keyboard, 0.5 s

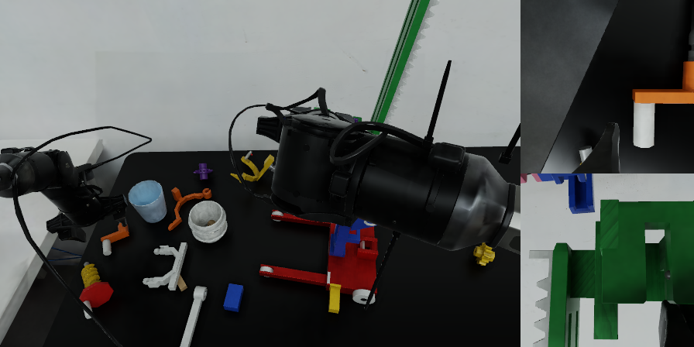R 67 282 342, 16 52 84, -97 -6 23, 23. L -357 562 382, -3 98 17, 92 -4 40, 78. Camera 635, -3 73 68, 100 4 0

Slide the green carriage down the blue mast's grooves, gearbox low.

R> f13 x23
